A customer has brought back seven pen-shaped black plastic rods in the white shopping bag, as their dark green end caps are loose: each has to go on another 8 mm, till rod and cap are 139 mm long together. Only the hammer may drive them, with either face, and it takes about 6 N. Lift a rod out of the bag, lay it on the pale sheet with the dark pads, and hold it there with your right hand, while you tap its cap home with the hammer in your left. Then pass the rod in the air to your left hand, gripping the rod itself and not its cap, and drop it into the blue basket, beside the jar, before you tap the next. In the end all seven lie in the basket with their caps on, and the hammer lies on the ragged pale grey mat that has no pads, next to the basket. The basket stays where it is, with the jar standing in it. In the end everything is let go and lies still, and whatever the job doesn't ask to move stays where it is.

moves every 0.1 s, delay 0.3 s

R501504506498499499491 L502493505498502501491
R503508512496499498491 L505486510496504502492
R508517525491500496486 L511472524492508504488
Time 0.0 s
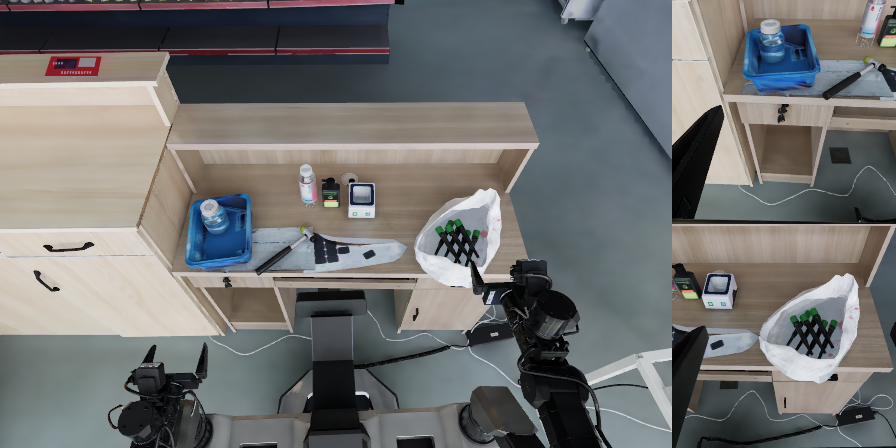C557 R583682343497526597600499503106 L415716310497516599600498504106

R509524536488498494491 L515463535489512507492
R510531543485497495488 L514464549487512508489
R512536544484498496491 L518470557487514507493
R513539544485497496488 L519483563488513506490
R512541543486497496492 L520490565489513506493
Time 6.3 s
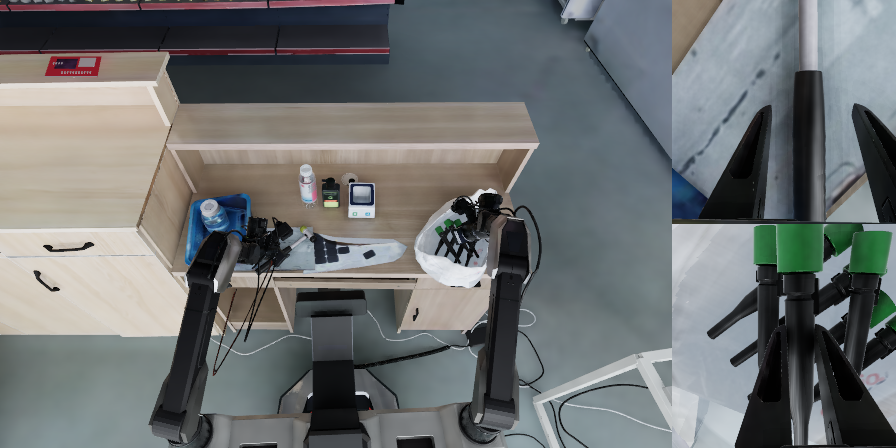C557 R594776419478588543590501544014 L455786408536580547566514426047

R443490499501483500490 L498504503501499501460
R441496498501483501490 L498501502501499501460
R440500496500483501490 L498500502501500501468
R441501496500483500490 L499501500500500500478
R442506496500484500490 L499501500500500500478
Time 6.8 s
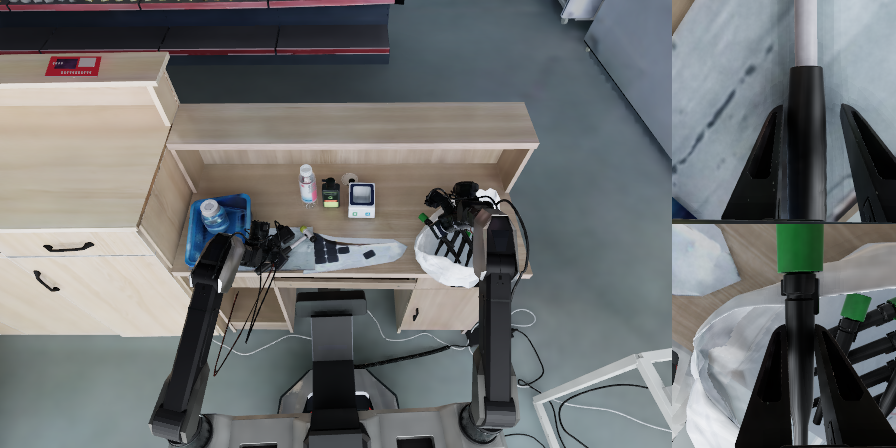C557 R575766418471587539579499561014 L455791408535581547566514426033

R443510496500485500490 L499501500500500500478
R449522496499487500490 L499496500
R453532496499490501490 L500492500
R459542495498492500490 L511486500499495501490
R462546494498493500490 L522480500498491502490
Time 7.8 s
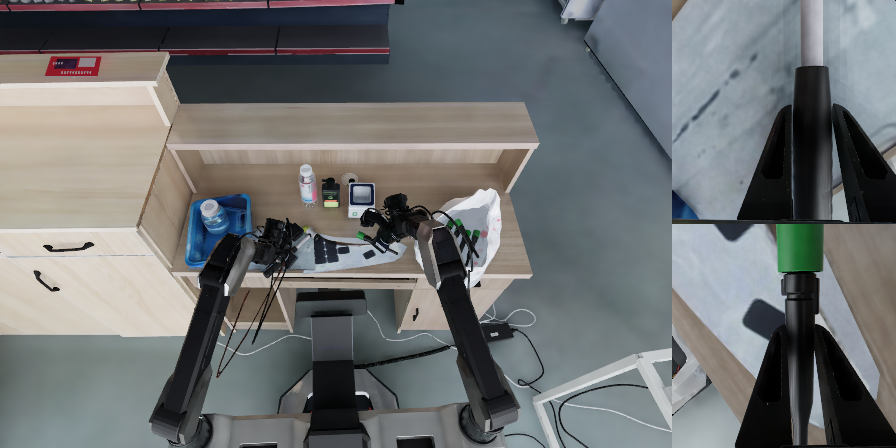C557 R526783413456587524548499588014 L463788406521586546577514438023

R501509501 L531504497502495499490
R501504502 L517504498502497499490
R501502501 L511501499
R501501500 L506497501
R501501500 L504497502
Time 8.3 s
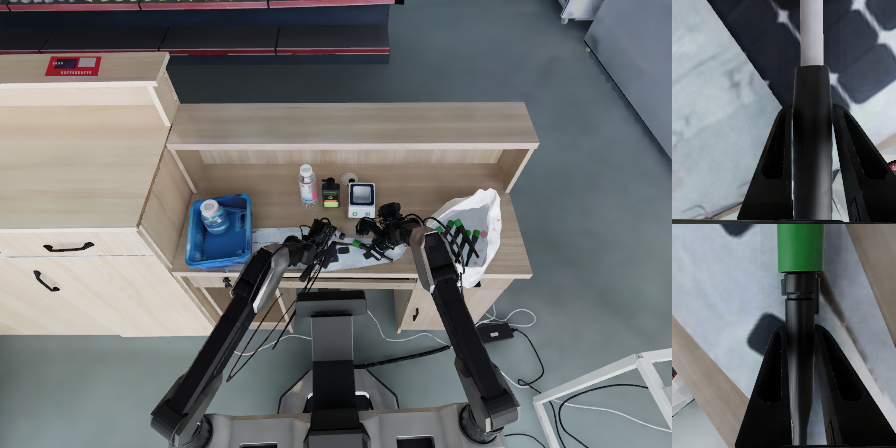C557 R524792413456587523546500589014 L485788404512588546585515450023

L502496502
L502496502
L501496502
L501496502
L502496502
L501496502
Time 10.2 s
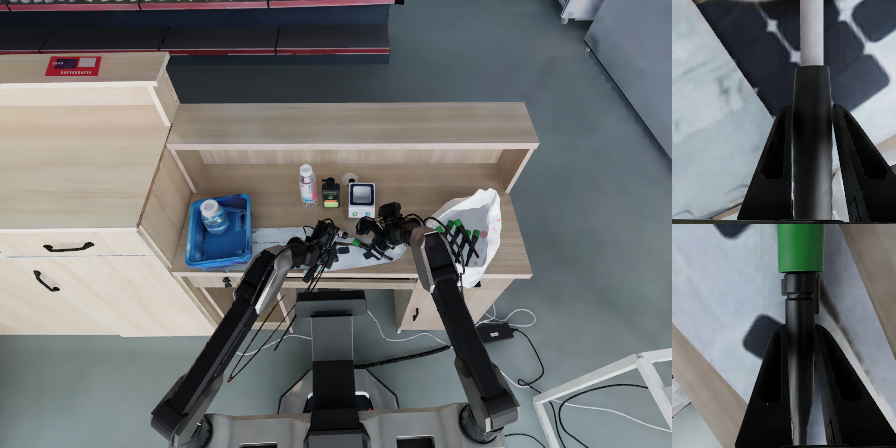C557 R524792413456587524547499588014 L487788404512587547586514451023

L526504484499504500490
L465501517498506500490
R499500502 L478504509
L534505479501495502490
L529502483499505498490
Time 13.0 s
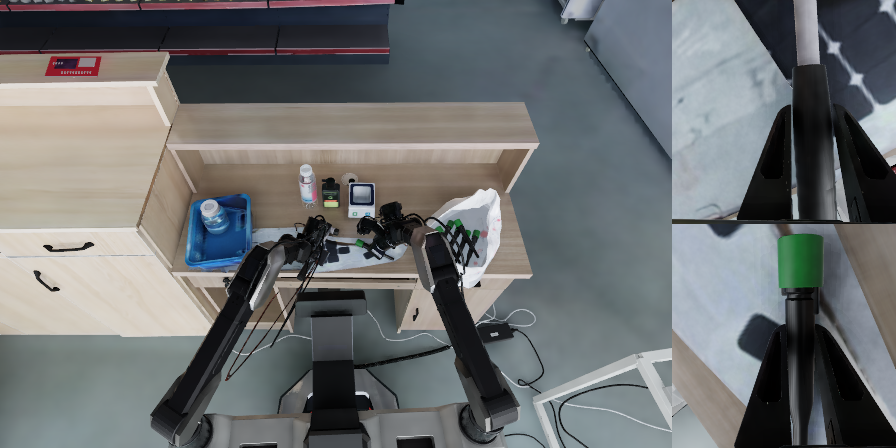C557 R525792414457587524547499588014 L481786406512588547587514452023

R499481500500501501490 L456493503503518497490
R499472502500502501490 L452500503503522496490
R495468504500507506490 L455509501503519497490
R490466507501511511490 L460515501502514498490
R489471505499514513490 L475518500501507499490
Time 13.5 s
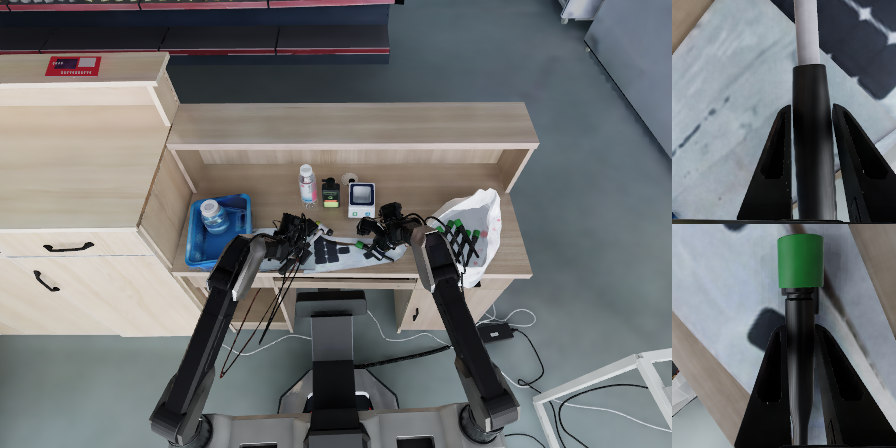C557 R525791412457588521547502588014 L469783407527585545571514431023

R488474503498516514490 L486522499
R486475504498516515490 L496518497
R486475502498516516490 L499513497
R486475503498517516490 L500507497499501500522
R487476502498516515490 L500505497499501500522
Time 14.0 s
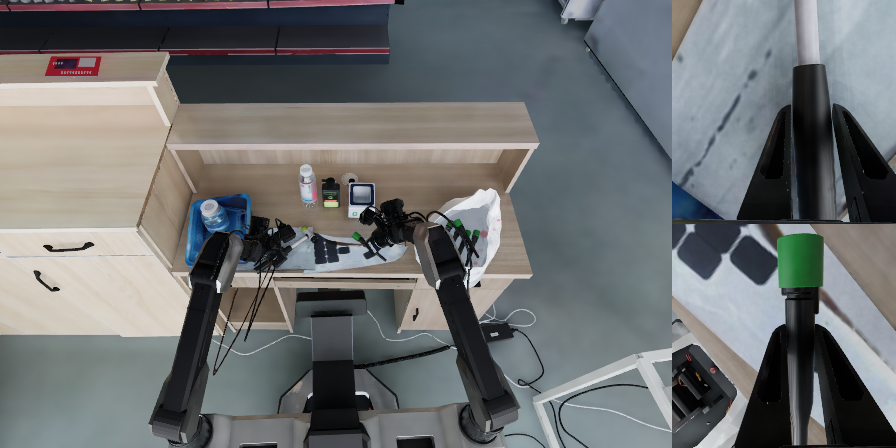C557 R521782412447581527563516576014 L455789408536583543559516421023

R486476502499516515490 L500505497498500500518
R486476502498516516490 L499505497
R486476501498516515490 L497500494
R487476502498516515490 L495495491
R484478502498516515490 L493481488
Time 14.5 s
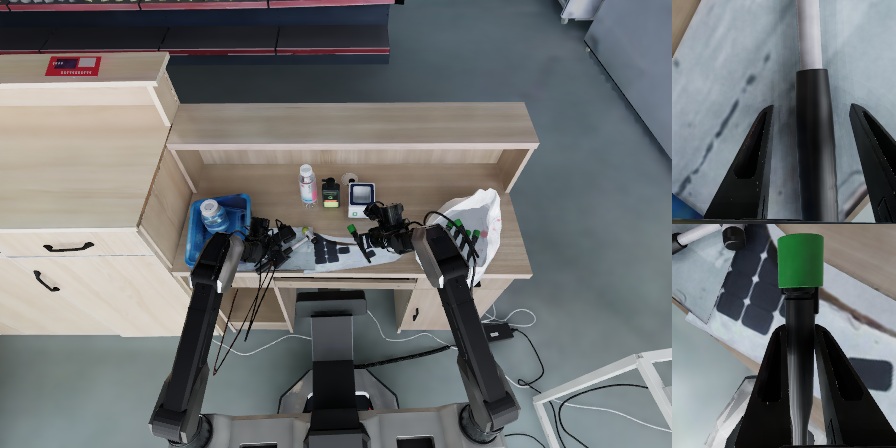C557 R513773412436566540576544548014 L455790408537582544558516420044

R482481502498517515490 L491468487499499499500
R475486501498517515490 L497464485499495494500
R470491500498516515490 L502467483498492490500
R467494499498515515490 L511474480496488485495
R467499498497516515490 L516477479496485482495
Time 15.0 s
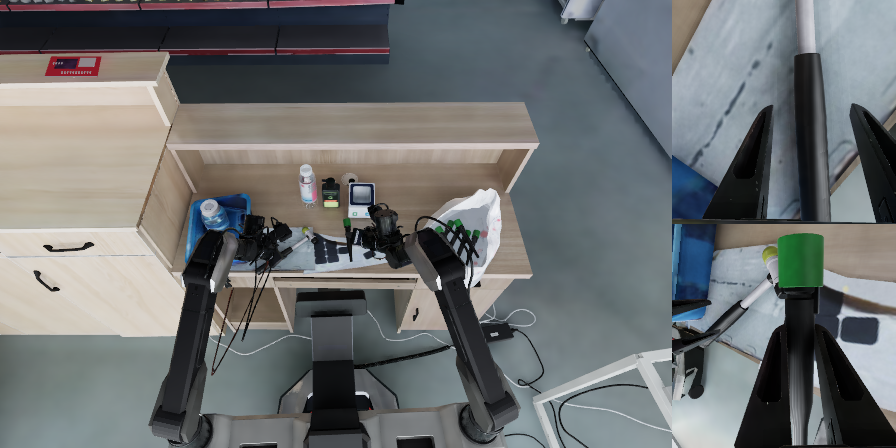C557 R505765412435552555571568520014 L453781405538582543559515421044

R466501498497516515490 L519478478496485481494
R465500498497515515490 L521479477496486481500
R466498499497515515490 L520480478496486482500
R467497500498515514490 L520481479496487482500
R475496500499510510490 L515486483497491487500
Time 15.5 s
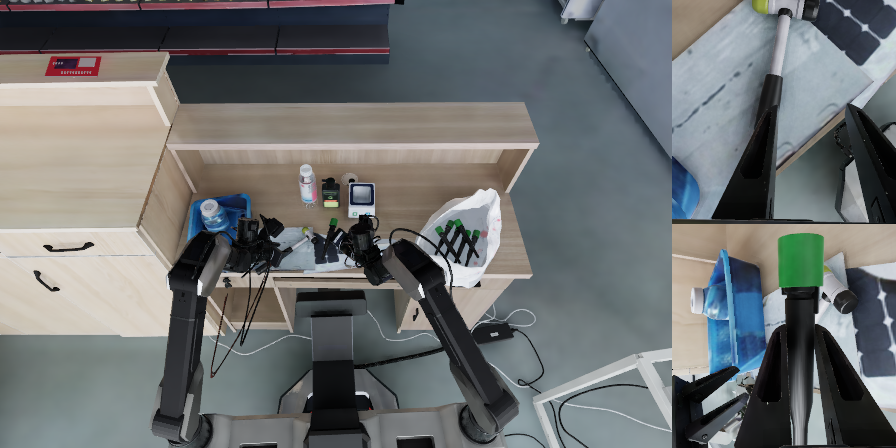C557 R492763411441541569554584497014 L458768399548571551576496435039

R481497500500506507490 L510492487498494492500
R492496502500504504490 L504499492498496496500
R499495504 L503503494498499499500
R502495504 L501504496
R502494504 L501504496
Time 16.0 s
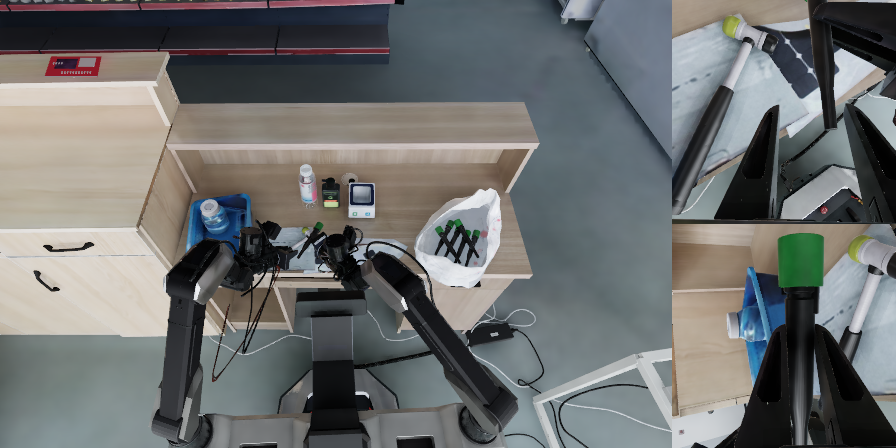C557 R478764409449534579534592482014 L466758392555558561583474450037

R502494504 L501503497
R502495504 L501504497
R501497503 L501503497
R501498502 L500502498
L500502499
hold
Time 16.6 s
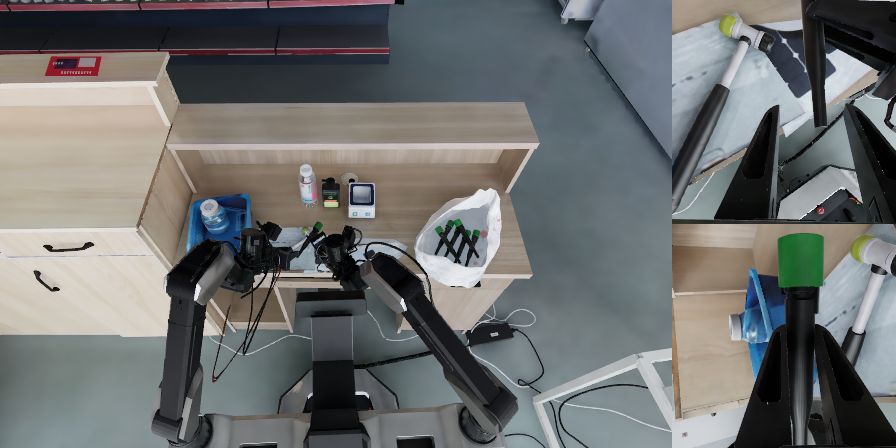C557 R478763410449534579533593481014 L466758392555558560583473451037

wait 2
L503502501
L505504503
L510508506
L514511508
L514513509
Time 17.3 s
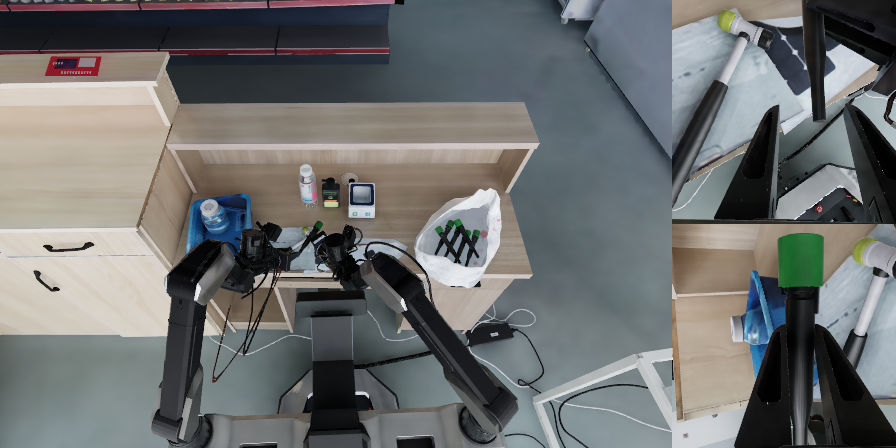C557 R478763410449534579532593482014 L467758391555558560583472452037

L513512509
L508508507
L505505505
L502502503500500500463
L501501502500500500463
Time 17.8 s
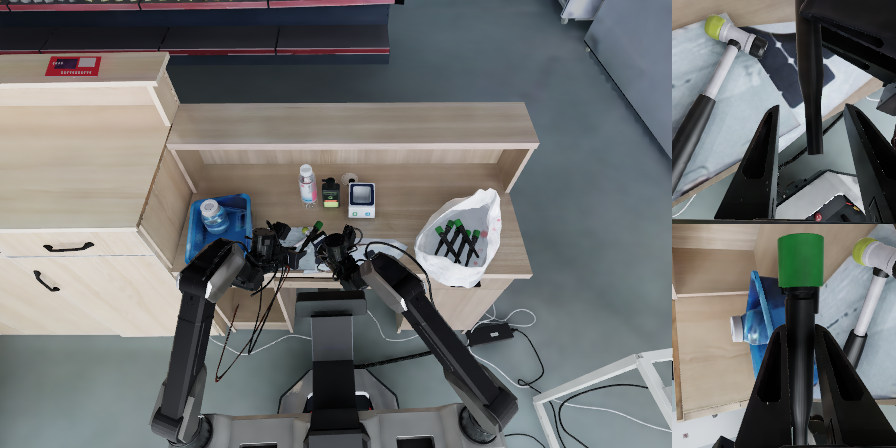C557 R478763410449534579532593482014 L472763395555558560583472452037

L501501500500500500478
L501501500500500500486
L501501501500500500486
L500501500500500500486
L500501500
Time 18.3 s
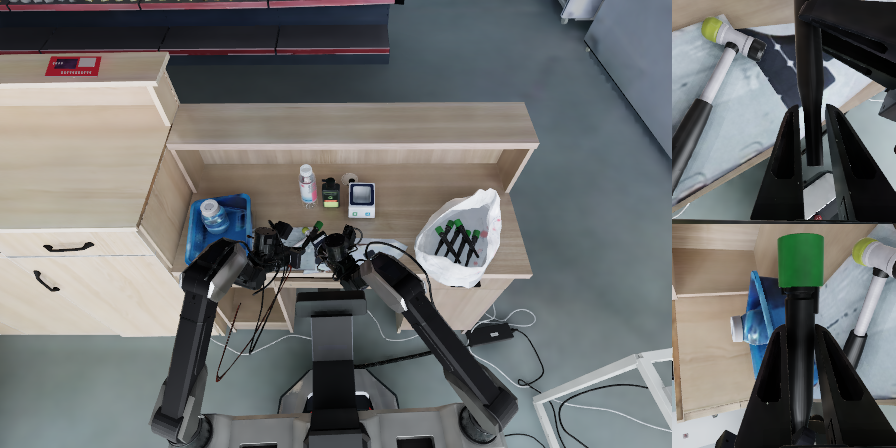C557 R478763410450534580532593481014 L473764396555558560583472452015

hold
R500500499500500500521
R500500500500500500521
R500500500500500500516
hold
L500498501
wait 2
R505498497
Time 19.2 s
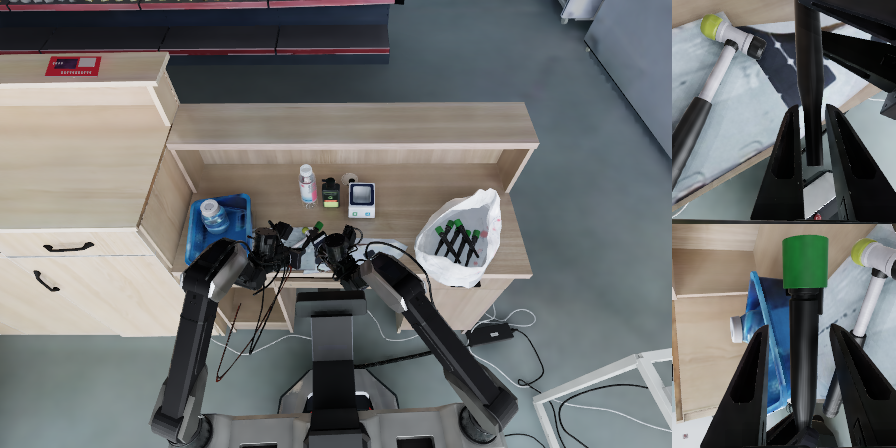C557 R478763410450534580532593481034 L473764396555559560583472452015

R510496494
R524491490500499499500 L494498501
R536486489501499498500 L488497501
R550485494501497492500 L471494502
R558486499501494486500 L458492503500499502490
R566487505502492482500 L444492507500498507490
R570489509502492480500 L439493509500498510490
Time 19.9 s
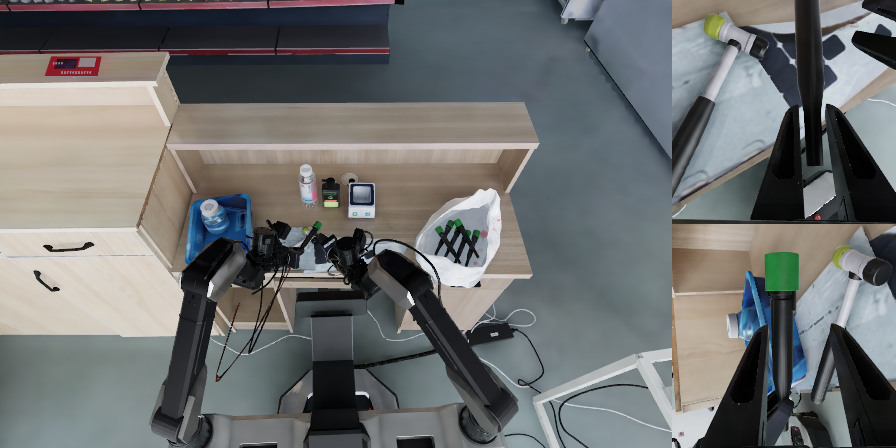C557 R488762406449536578537591482034 L471764396555558559583471452015

R572491510501492480500 L434493513500497512490
R571491509501492480500 L433493516501497514490
R571491509502492479500 L433493516501497514490
R571491509502491479500 L433494516501496514490
R571492509502491480500 L437502515501497511490
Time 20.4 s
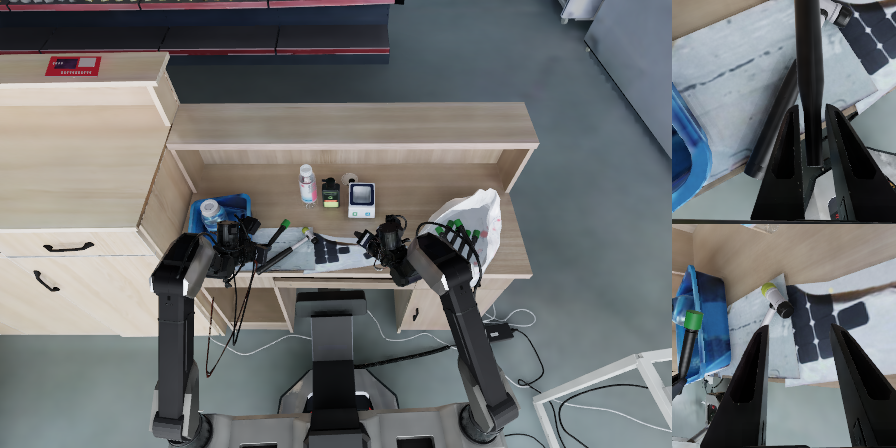C557 R515760407450549571565576493034 L447762398546566559587481454015

R571492510502492480500 L443509513501498508490
R571492510502492479500 L450522509500499504490
R570492509502492479500 L455532506
R570496510502492480500 L465534504
R569500509501493481500 L472532503
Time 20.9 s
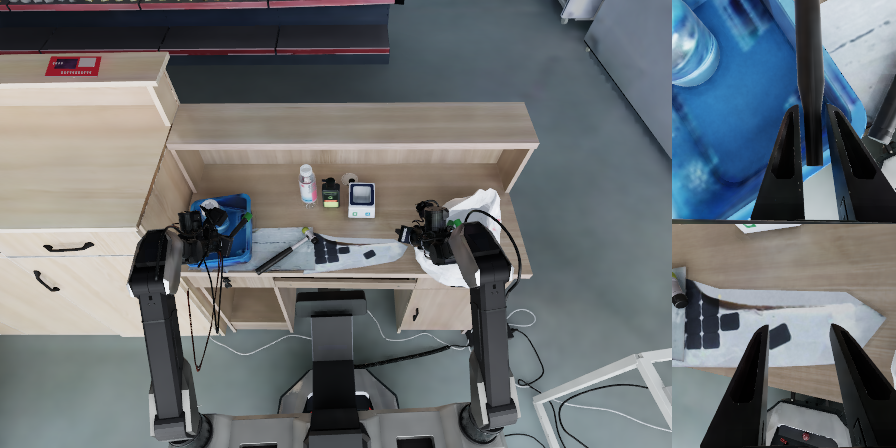C557 R548760411460565564589544511034 L416761404529573562591500458015

R568509509501494484500 L485523502
R566517509501494485500 L494516502
R564524507499495486500 L498507501501501501531
R561525506499496488500 L499501501501501501531
R546520505499497492500 L499499501501501501524
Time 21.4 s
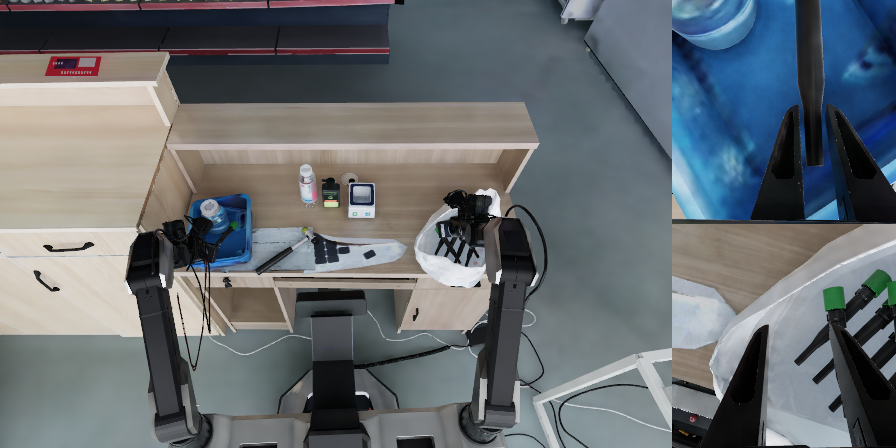C557 R583759417476574563595506530034 L401776406528575560591499459015

R532516503499499495500 L499499501501501501506
R515509501 L499499501
R504504500 L499499501
L500500500
hold
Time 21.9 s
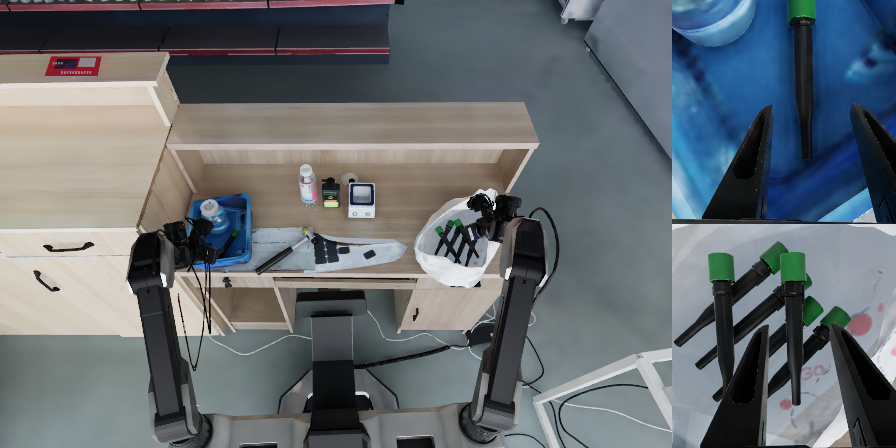C557 R606767421485577562593489535034 L401778406528575560591500459045

hold
hold
hold
R499506501499500498500 L503494498
R499511502499500497500 L506488497
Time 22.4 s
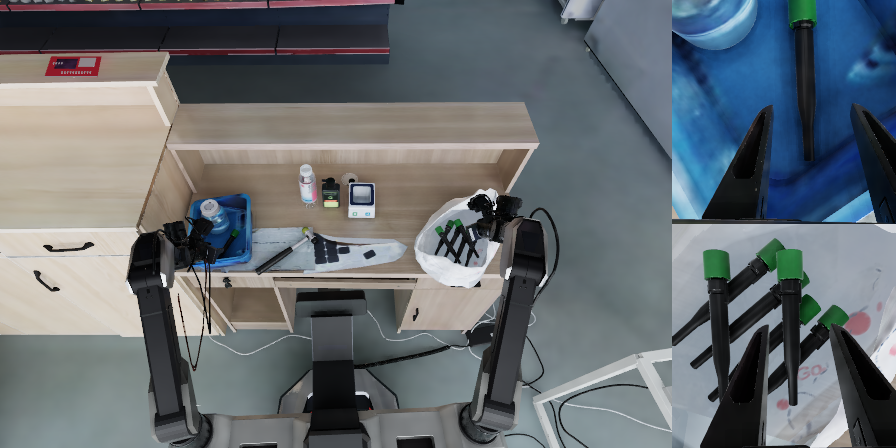C557 R606767421486577562593489535034 L401777406528574561591501458045

R499524504497501494500 L516477496499503500500
R498534506496501491500 L527470495499505500500
R496536507496500493500 L543473497498513502500
R496536506496500495500 L554479499496520504500
R499528505498501497500 L560486503495524504500
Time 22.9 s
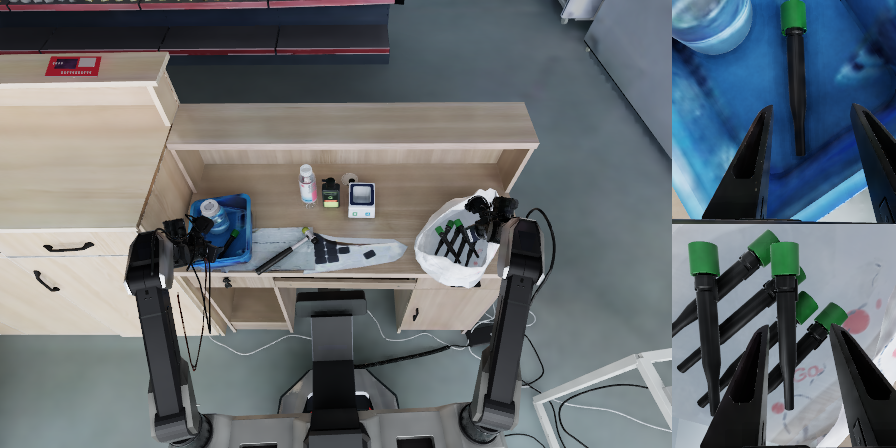C557 R607771421489579561593486535034 L402773405528575560590501457045

R500523504 L562489504495525503500
R500516503 L562501504496518502500
R501510503 L562512502497512501500
R501505502500500499467 L559524499498507501500
R500501502500500499467 L556530498498502500500
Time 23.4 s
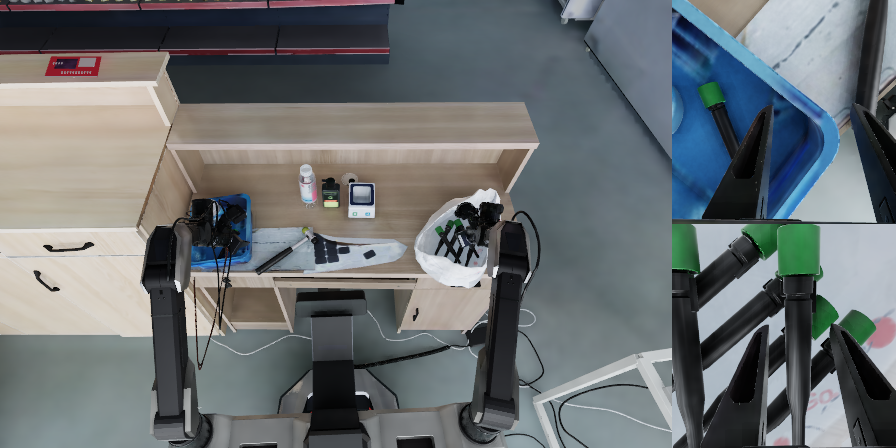C557 R606784424496582557591480535034 L426763405540580544572502430045

R500500501500500499481 L542525498
R500500501500500500486 L529517497
R500500500500500500486 L513508499
R500500500500500500487 L505502501
L502500501
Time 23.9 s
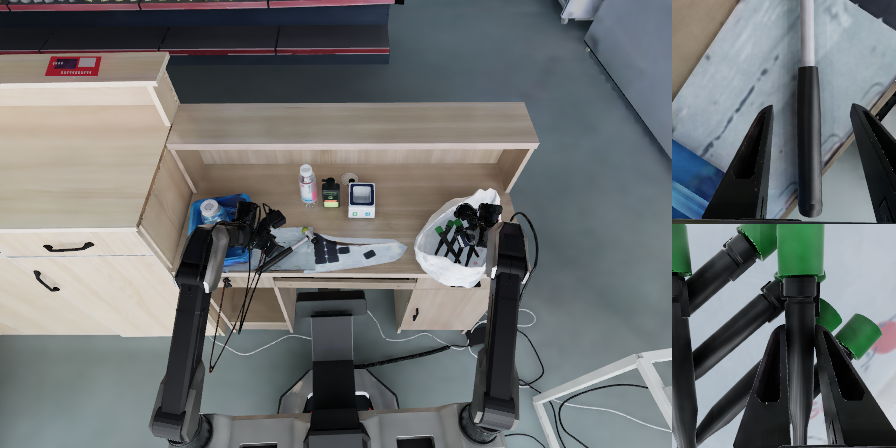C557 R606787425496582557591479535015 L454773406544582537562501422045

hold
hold
hold
hold
hold
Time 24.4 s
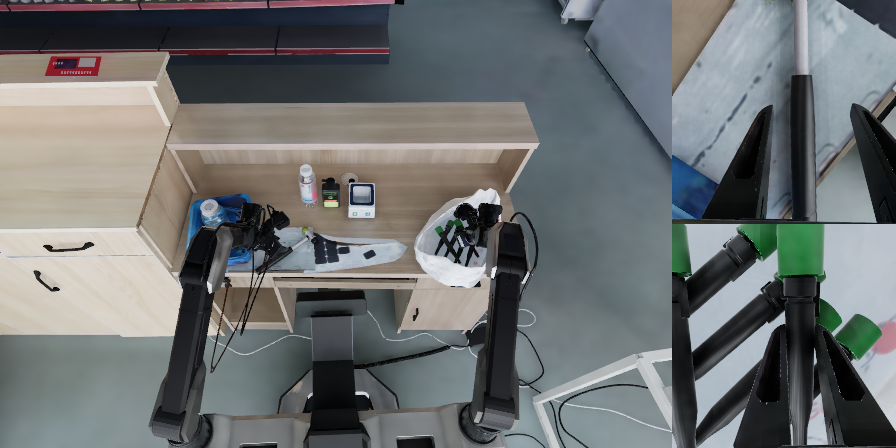C557 R606787425496582557591479535015 L455774407544582537563502422045

hold
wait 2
R499496500 L500504501
R499492499 L500509501
R495482497 L499521501
R492473496 L499531500
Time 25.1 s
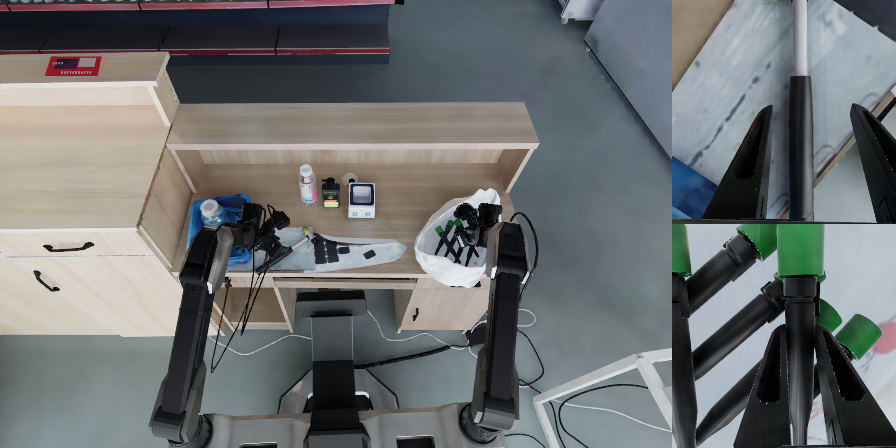C557 R606787425496582557591479535015 L456774407544582537563501423045

R483462497501498500490 L498534499
R476457498501497500490 L498532499
R465457501499491501490 L498524500
R458460503498486502490 L498518500
R450471503498484502490 L498512500
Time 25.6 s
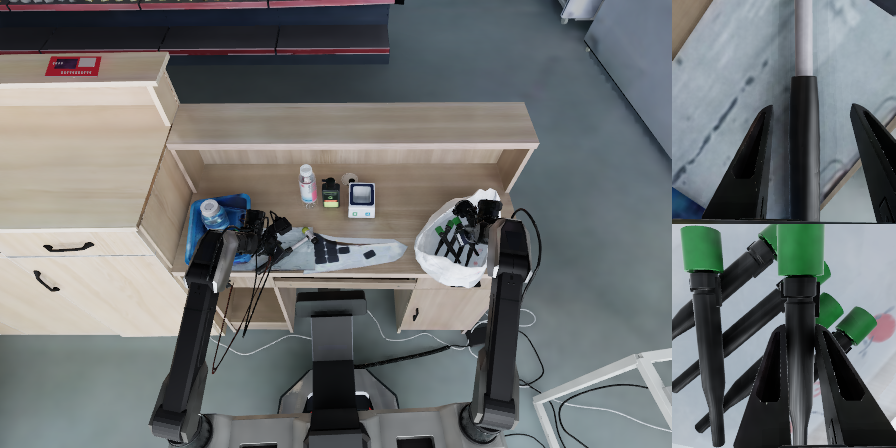C557 R602779422495583556591480537015 L456784407544582537563501423045

R444482501498484503490 L498508501
R439493497497483503490 L498505501500500500460
R438498495497484503490 L498502501500500500460
R438502494496484503490 L498501500500500500469
R437503494496483503490 L498501499500500500478
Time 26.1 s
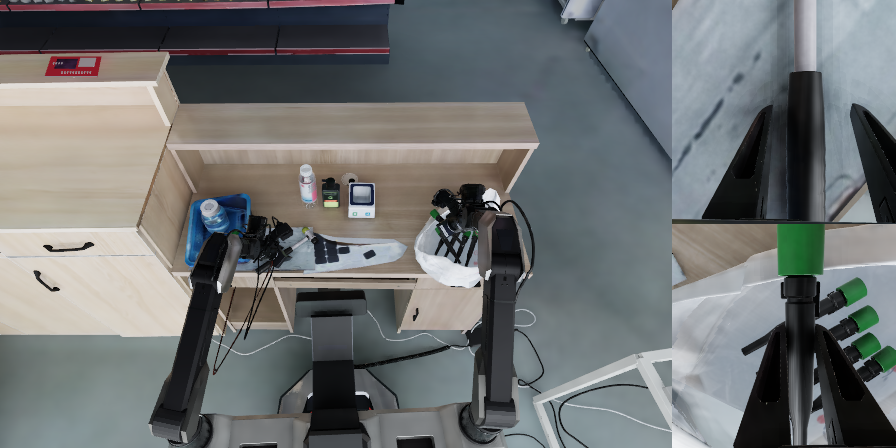C557 R583766421483585549582485555015 L456791407544582537563501423045

R438505494496484503490 L498501499500500500478
R439507494496485503490 L498501500500500500478
R444518494496487503490 L499497500
R449529494497488502490 L499492500
R455542492497490501490 L510487499499495501490
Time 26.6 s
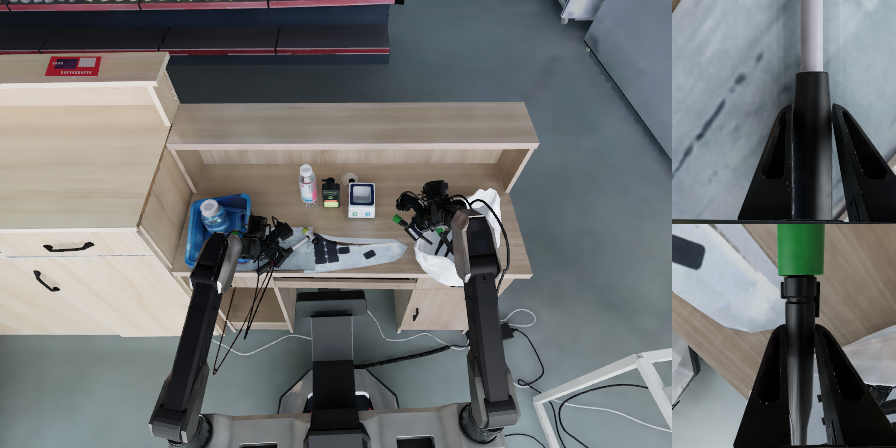C557 R552766417466587536563493577015 L456791408544582538563501423023

R458549492496492501490 L521481498498491502490
R467548493497494501490 L543479497497485504490
R474545494498495501490 L560479496496481504490
R486536495498498500490 L566482496498484503490
R494528498 L561488495500487502490
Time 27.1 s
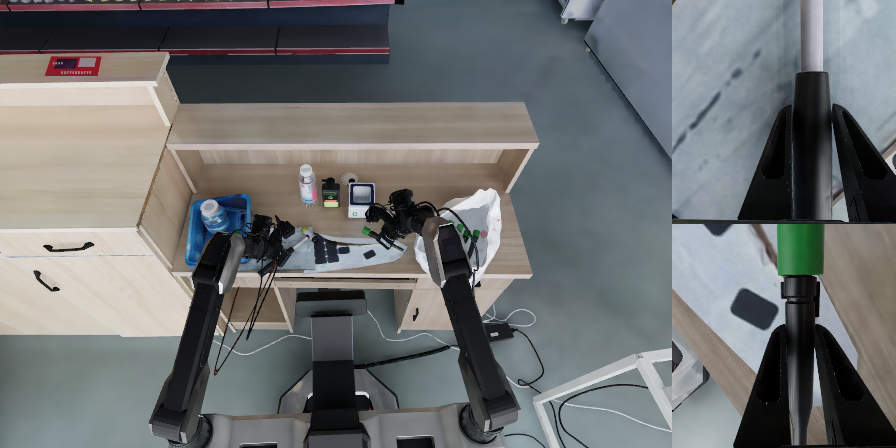C557 R530779415458587527550497587015 L459789407536585538573500432023

R499518499 L543499494500492501490
R500509501 L531506493500497500490
R500504501 L517506496
R501503500 L511502498
R501503500 L507498501
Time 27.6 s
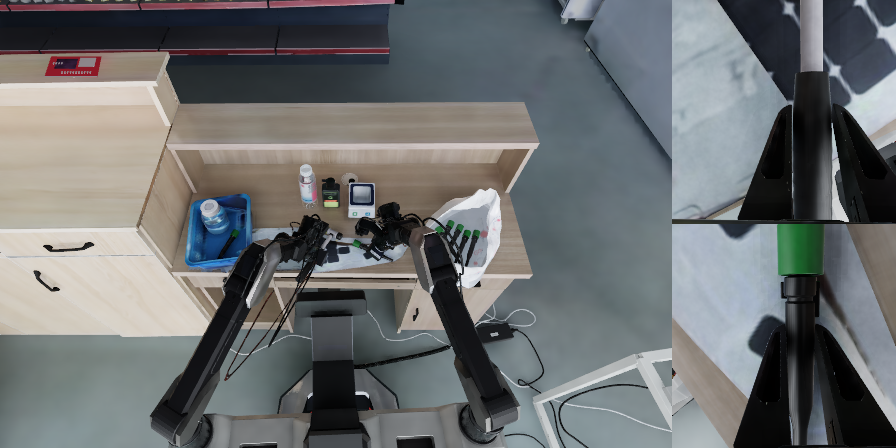C557 R524792413457587523547500588015 L484787404522589541587500452023

R501502500 L505497501
R501502500 L504497501
R501502500 L503497501
R501502500 L503496500
R501502500 L502496500
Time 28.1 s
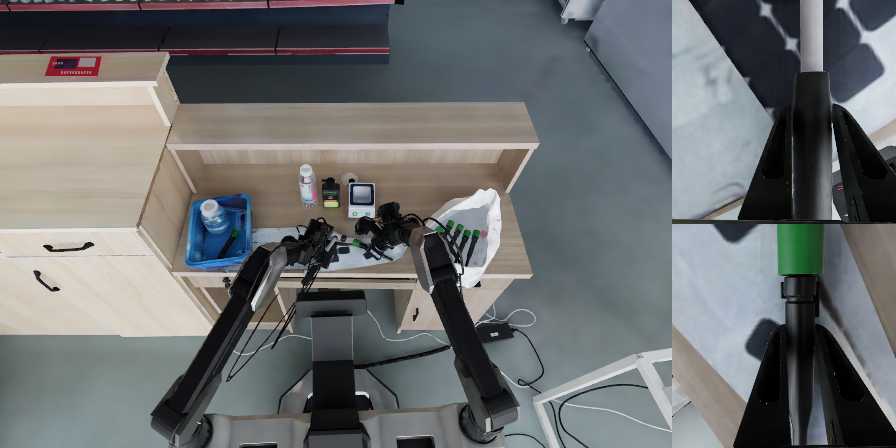C557 R524792413457587524547499588015 L487789403522589541588501452023

R501502500 L502497500
R501502499 L502496501
L501497501
L501497501
L500497502
L500498501
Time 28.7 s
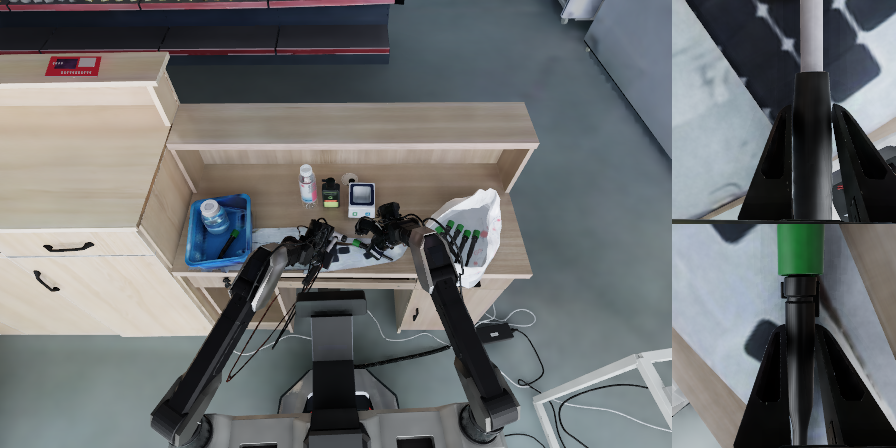C557 R524792413457587524547499588015 L487789403522589541588501452023

hold
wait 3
L489497510
L477494519
L514498498
L556505470
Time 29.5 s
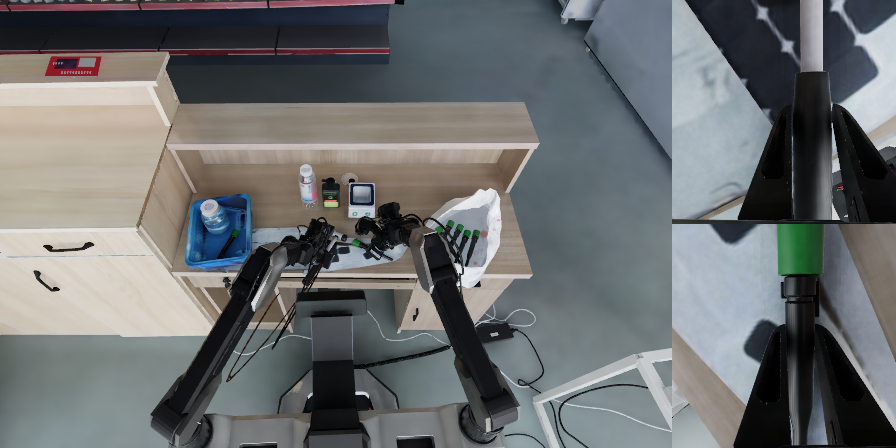C557 R524792413457587524547499588015 L487788403522588541588501452023

L526506483499504500490
L466501515499506500490
R498500501 L478502510
R498500501 L535504480501495501490
L530501483499505498490
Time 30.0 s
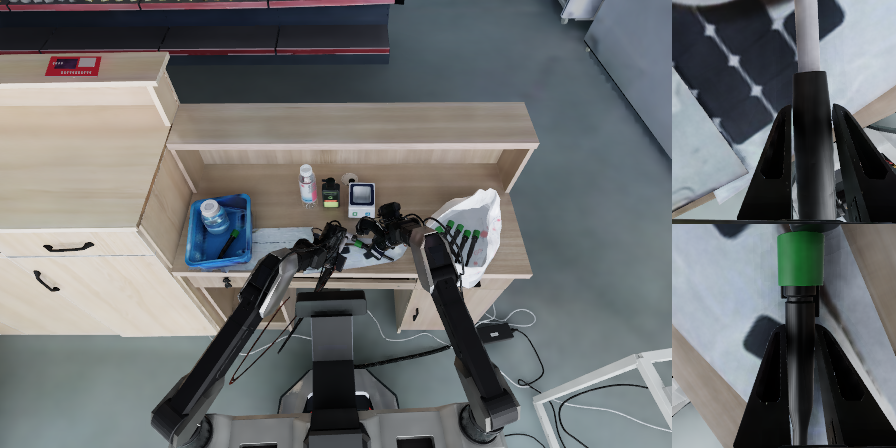C557 R525792413457587524547499588015 L494787401523588541587500451023

L472499513498509499490
R498500501 L475501513
R497500500 L532504482501494502490
R498500499 L530501482499504498490
L473499513499509499490
